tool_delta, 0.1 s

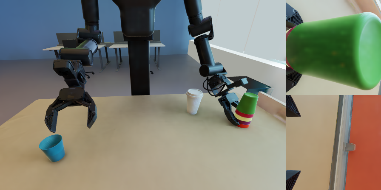R -234 293 315, 14 57 -81, -98 -2 -19, 103. L 505 455 551, 33 67 -67, -90 0 -44, 76. Camera 466, -1 45 89, 100 3 0

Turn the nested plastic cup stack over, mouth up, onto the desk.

L508500492500500500488
